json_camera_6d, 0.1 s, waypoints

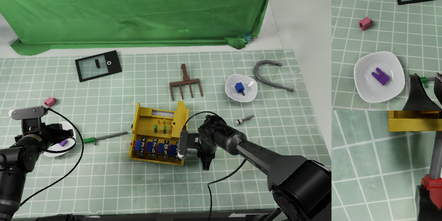R 133 149 835, 4 45 89, 13 -89 44, 18. L -328 50 712, -8 -25 97, 99 -11 5, 23. Camera 860, 0 -44 -90
{"right": {"position": [0.133, 0.149, 0.835], "rotation": [-0.991, -0.093, 0.095, 0.125, -0.889, 0.440], "gripper": 0.018}, "left": {"position": [-0.328, 0.050, 0.712], "rotation": [-0.092, -0.963, -0.252, 0.993, -0.109, 0.051], "gripper": 0.023}}

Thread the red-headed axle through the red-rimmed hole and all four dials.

{"right": {"position": [0.110, 0.144, 0.836], "rotation": [-0.993, -0.102, 0.064, 0.120, -0.894, 0.432], "gripper": 0.000}, "left": {"position": [-0.329, 0.051, 0.712], "rotation": [-0.093, -0.963, -0.252, 0.993, -0.109, 0.051], "gripper": 0.023}}
